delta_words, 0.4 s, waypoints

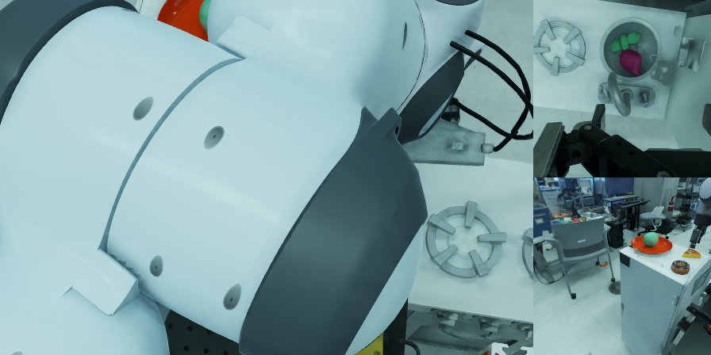R 165 850 409, 0 100 -1, -100 0 4, 88. Camera 1210, 0 92 39, 100 0 0

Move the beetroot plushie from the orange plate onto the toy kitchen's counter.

done
